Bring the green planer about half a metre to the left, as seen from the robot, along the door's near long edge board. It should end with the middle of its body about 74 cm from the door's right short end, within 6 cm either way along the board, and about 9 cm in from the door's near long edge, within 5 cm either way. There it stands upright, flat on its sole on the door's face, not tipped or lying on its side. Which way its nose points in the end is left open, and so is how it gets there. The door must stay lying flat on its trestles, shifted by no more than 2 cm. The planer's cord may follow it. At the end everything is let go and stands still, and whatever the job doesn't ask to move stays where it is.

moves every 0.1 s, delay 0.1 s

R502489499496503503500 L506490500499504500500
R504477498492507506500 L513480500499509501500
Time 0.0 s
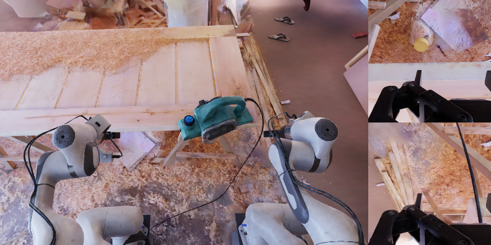C558 R605715368498589545400496502087e590669220 L411710369499587550400499501087e426670218

R504463499488511510500 L522469500498514501500
R504453502485514512500 L531461501498517501500
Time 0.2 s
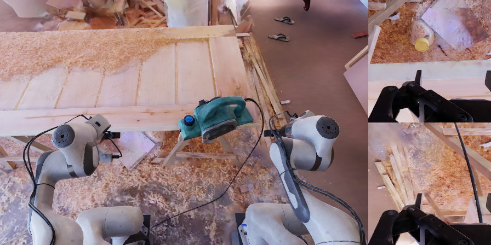C558 R605712367497591542400493507087e590667222 L413708369500587550400497506087e425670218

R502449507483515513500 L537459502497519500500
R500449511481515514500 L540460503496520500500
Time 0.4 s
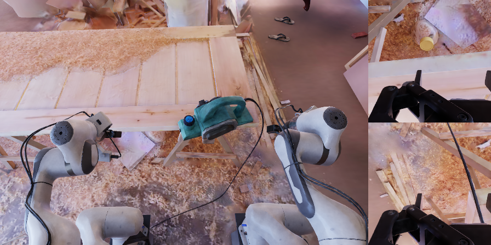C558 R605705366494593536402488514087e590663226 L417702368503587550401496514087e422670218

R496451516481515514500 L542464505495520500500
R493453520480515514500 L543466507495520500500
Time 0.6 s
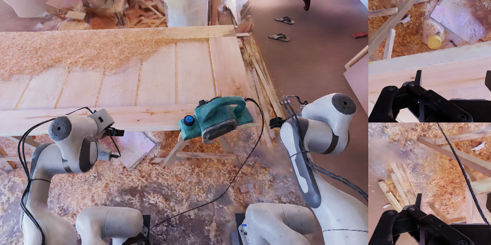C558 R605698367490595529404483523087e590658232 L423697368508587549403496523087e418669220

R489455522480515514500 L545469508495520501500
R486456524480516514500 L546471508495520501500
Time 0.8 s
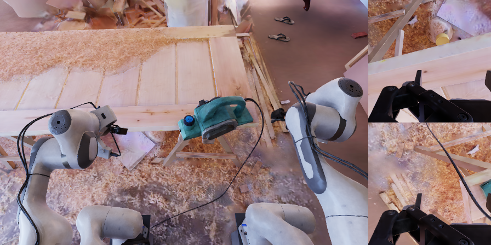C558 R603692369485597521407479531087e591653240 L429693369512588547406495533087e415666222

R482458526481516513500 L547472508495520501500
R480459527481515513500 L548473508495520501500
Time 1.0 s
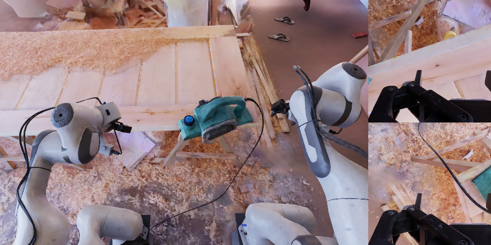C558 R601686372480597514412476540087e591649249 L435689370515588544409495541087e413664226

R478462527481515513500 L548475508495520501500
R477464528481515513500 L549477508495520501500
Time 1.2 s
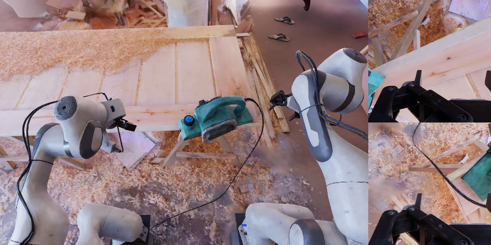C558 R597681375475596508417474549087e592646257 L441686371519589542413495550087e411661229

R476466529481515513500 L549479508495520501500
R475468529481515513500 L550480509495520502500
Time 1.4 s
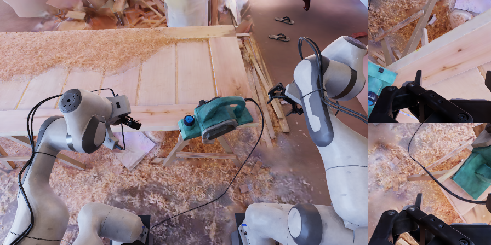C558 R593677379469595501422474557087e593644266 L448684372522590539419495558087e409659233

R474470529481515513500 L550481509495520502500
R473472528481515513500 L550482509495520502500
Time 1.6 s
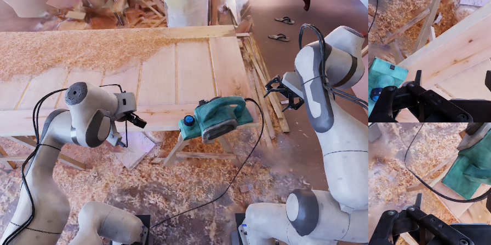C558 R589674383463593496429474565087e593643274 L455682373524590535424495565087e409656238

R473474528482515513500 L551484509495520502500
R473476527482515513500 L550486510495520501500
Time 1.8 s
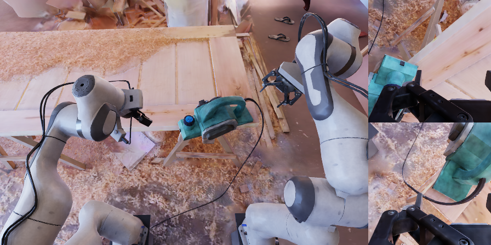C558 R584671387456589491435475572087e594643282 L462680374527591532431495572087e409653243

R473479525482515513500 L550488510495520501500
R473481524481515513500 L550490511495520502500
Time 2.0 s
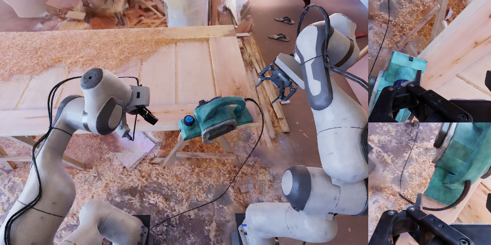C558 R579669390449585487443478579087e594643289 L469679376529592528438496578087e409650248

R473484522481515513500 L550493511495520502500
R473486520482515512500 L549494511496520502500
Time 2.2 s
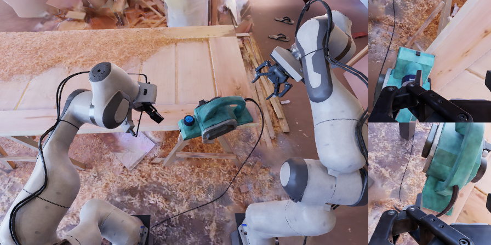C558 R574667394443580484450481585087e595644294 L476679377530592524446496584087e410648254

R482489513487510509500 L536495509496515501500
R484491509488509508500 L532496508496513501500
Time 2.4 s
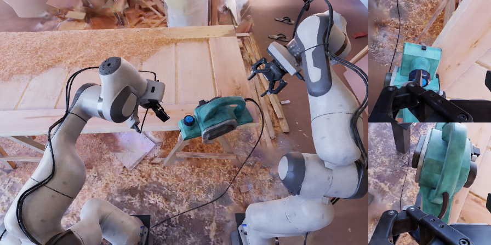C558 R570667397438576482457485589087e595645298 L482679379531593520453496588087e412646259

R485492506488509508500 L529496507497513501500
R484492505488509508500 L528496506497512500500
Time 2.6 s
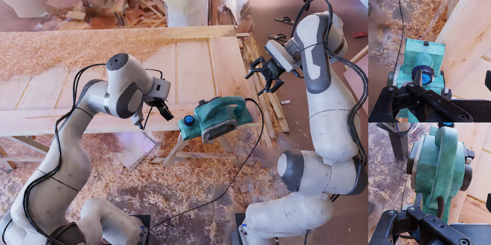C558 R568667398434573482461488591087e595645300 L485680380531593518458497591087e414645262

R489493503491507506500 L522496504497510500500
R491495502492506506500 L519497504497509500500
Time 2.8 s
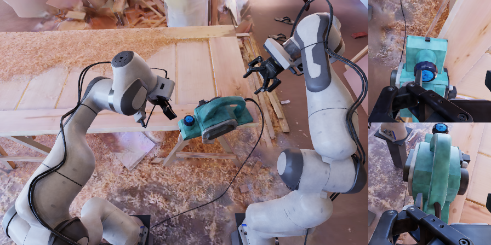C558 R566667399432570481465491593087e596645301 L489680381532593516462497593087e415644265

R491496500492506506500 L517497503497508500500
R492497500493506506500 L516497503497508500500
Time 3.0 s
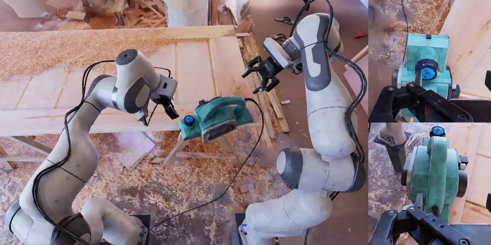C558 R564666400430569480467493594087e596645301 L491681382532594514465497594087e416644267

R493498499493505505500 L515497502497507500500
R494498500494505505500 L514497502497507500500
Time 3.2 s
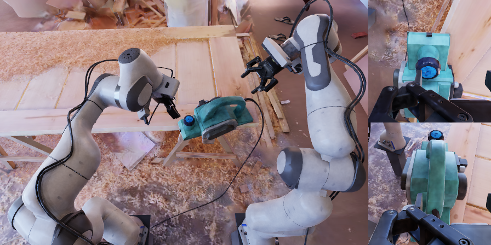C558 R563667400428567479469496595087e596645301 L492681382532594513468498595087e417644269

R493497501494506505500 L514497502498507499500
R493497501495506505500 L513497502498506499500
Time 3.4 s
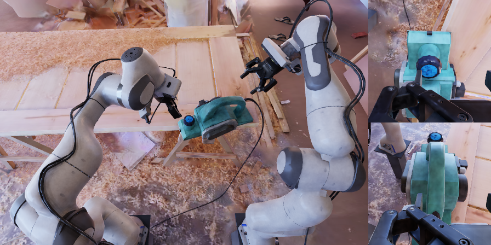C558 R562667400427565479470498595087e596645301 L494682383532594512470498595087e418643270

R495497502496505504500 L511497502498505499500
R497496501497504504500 L509496501498504499500
